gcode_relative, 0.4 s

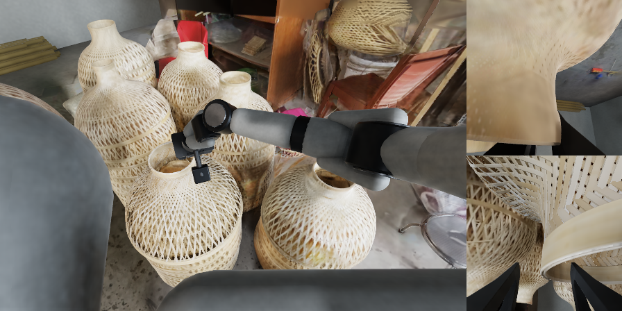R 560 179 649, 55 17 -82, -31 95 -1, 46. L 401 708 956, 22 53 -82, -92 38 0, 11. Base. Camera 63 61 1127, 70 0 -71, -1 -100 0

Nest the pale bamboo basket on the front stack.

T1 G91 G1 X1.3 Y0.3 Z-19.9 A0.0 B0.0 C-0.4 S0.8
T2 G91 G1 X0.0 Y0.0 Z0.0 A0.0 B0.0 C0.0 S0.0
